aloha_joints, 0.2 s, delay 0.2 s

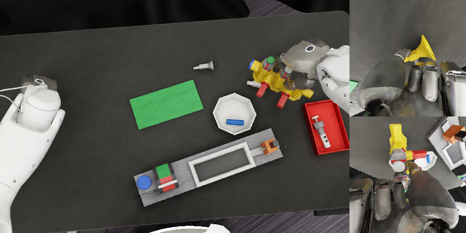R joints 121 -35 -77 77 -65 -15 11, 534 -313 128, -1 0 -100, -99 -15 1, 30, tips -50 -79 199, -47 -117 198, -28 -76 99, -8 -78 92, 10 -84 81. L joints 55 -35 22 56 -132 31 -18, 562 349 16, -7 35 -93, 98 20 1, 18, tips -41 86 197, -40 114 198, -19 77 101, 2 79 94, 19 86 84. Camera 241 7 956, 25 -2 -97, -10 -100 0
[0.957, -0.613, 0.383, 0.980, -2.304, 0.538, -0.316, 0.19, -0.041, 0.086, 0.197, -0.040, 0.114, 0.198, -0.019, 0.077, 0.101, 0.002, 0.079, 0.094, 0.019, 0.086, 0.084, 2.108, -0.609, -1.351, 1.335, -1.139, -0.263, 0.190, 0.31, -0.050, -0.079, 0.199, -0.047, -0.117, 0.198, -0.028, -0.076, 0.099, -0.008, -0.078, 0.092, 0.010, -0.084, 0.081]

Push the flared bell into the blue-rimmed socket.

[0.957, -0.613, 0.383, 0.980, -2.304, 0.538, -0.315, 0.00, -0.041, 0.086, 0.197, -0.040, 0.114, 0.198, -0.019, 0.077, 0.101, 0.002, 0.079, 0.094, 0.019, 0.086, 0.084, 2.151, -0.615, -1.358, 1.358, -1.140, -0.241, 0.196, 0.00, -0.050, -0.079, 0.199, -0.047, -0.117, 0.198, -0.028, -0.076, 0.099, -0.008, -0.078, 0.092, 0.010, -0.084, 0.081]
